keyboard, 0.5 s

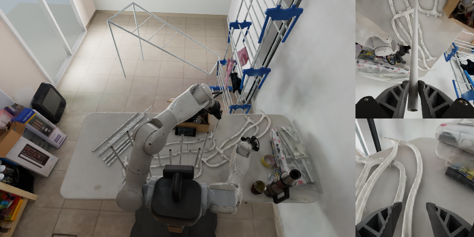R 590 1304 679, 59 55 59, 70 0 -71, 36. L 254 877 632, 55 81 19, -33 1 94, 12. Camera 1379, 1 83 56, 100 -1 0

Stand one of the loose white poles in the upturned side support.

L> f8 s1 x12
